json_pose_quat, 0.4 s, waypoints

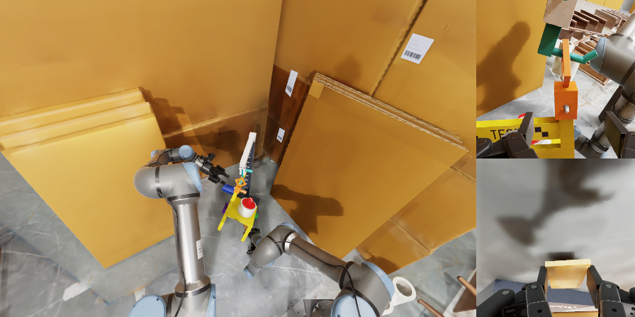R 633 -58 33, 68 24 -70, -34 94 0, 40. L 672 105 625, -36 -85 -37, -92 27 28, 68. Camera -73 52 1576, 70 -1 -72, 0 -100 2
{"right": {"position": [0.633, -0.058, 0.033], "rotation": [0.384, -0.158, 0.907, 0.066], "gripper": 0.040}, "left": {"position": [0.672, 0.105, 0.625], "rotation": [0.509, 0.558, -0.613, 0.233], "gripper": 0.068}}

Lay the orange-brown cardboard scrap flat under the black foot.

{"right": {"position": [0.630, -0.060, 0.021], "rotation": [0.382, -0.159, 0.908, 0.066], "gripper": 0.000}}
